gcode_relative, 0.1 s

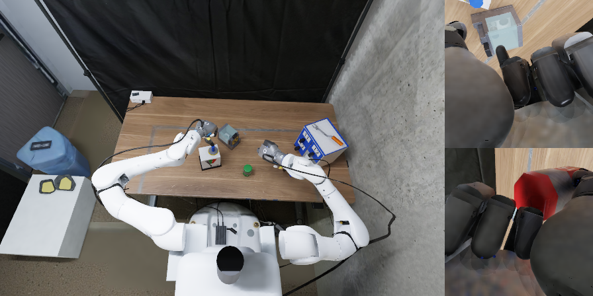R 479 -199 229, 54 -37 -76, -66 -74 -11, 46, tips -62 -138 229, -59 -196 229, -27 -140 130, -8 -146 122, 9 -152 116. L 531 98 251, -1 0 -100, 100 -8 -1, 42, tips -63 146 219, -63 199 219, -28 152 127, -8 157 118, 9 162 111. Camera -86 39 1314, 47 1 -88, 3 -100 1

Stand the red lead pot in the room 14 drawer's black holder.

T1 G91 G1 X4.6 Y-15.8 Z-0.2 A-0.1 B0.0 C-1.0 S0.0
T2 G91 G1 X0.0 Y0.0 Z0.0 A0.0 B0.0 C0.0 S43.8
